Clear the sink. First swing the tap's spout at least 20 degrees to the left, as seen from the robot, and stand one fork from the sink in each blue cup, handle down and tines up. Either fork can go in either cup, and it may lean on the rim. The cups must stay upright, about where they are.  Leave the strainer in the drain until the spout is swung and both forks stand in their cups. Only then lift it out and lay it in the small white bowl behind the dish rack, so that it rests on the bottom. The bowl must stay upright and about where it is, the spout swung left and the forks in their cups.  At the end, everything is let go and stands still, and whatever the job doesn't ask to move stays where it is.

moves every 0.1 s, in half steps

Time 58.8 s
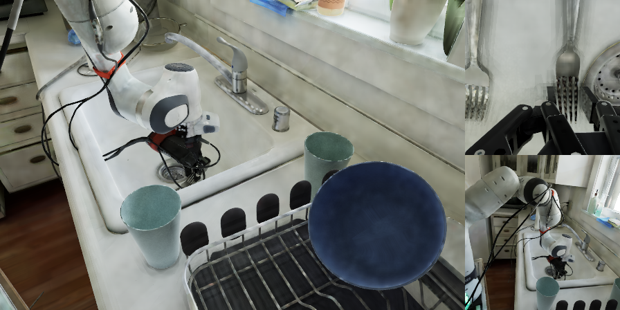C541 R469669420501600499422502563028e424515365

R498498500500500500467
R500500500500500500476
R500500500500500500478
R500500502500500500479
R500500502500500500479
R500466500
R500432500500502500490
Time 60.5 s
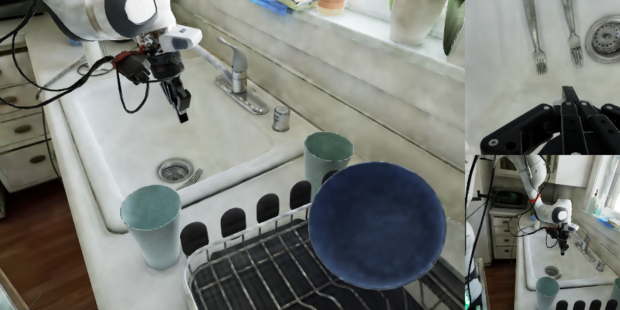C541 R469611410517598494447515583000e399478340

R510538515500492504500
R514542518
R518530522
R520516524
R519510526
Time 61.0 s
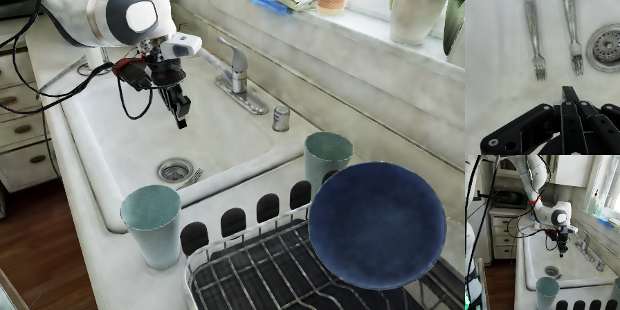C541 R468615409515598492444515582000e399479342

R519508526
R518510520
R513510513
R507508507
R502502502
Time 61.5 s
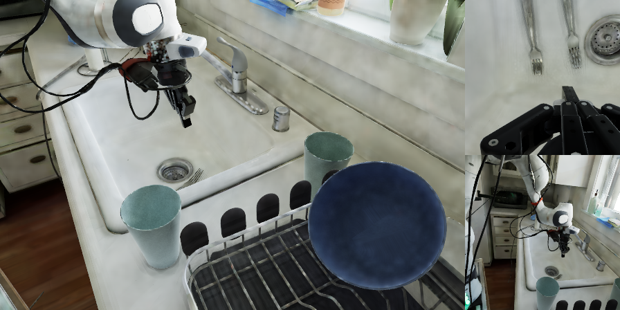C541 R470617412516599494444514582000e401481345

hold
R496496500
R496496498
R496496498
R500514518503486508540
R504532541504474519540
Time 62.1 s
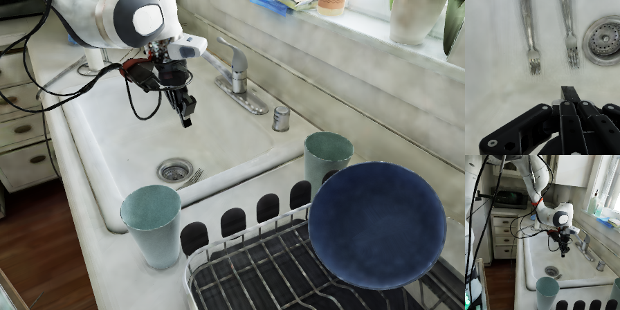C541 R470617413515599494443513581002e401481345

R511584549506468521540
R517632550504470521534
R518674540500476516525
R517696534501480512517
R515680528499486508508
